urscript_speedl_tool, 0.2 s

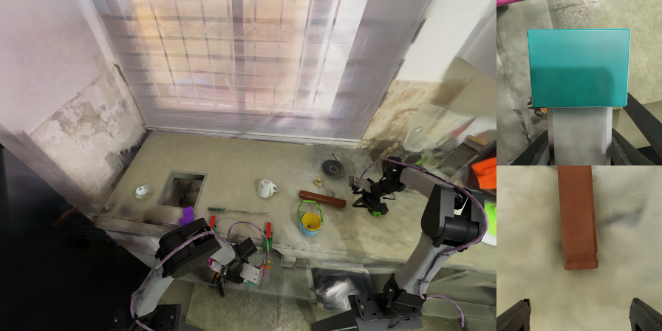R 457 797 479, -44 88 16, 34 0 94, 60. L -33 994 226, 18 98 -9, -31 -3 -95, 30. Camera 875, 0 77 64, 100 0 0

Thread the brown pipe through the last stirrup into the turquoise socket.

speedl(in_tool([-0.002, 0.003, 0.008, 0.00, -0.01, -0.02]), a=5) # right
rq_move(83) # right
speedl(in_tool([-0.006, -0.001, 0.008, -0.01, 0.01, -0.01]), a=5) # left
rq_move(200) # left
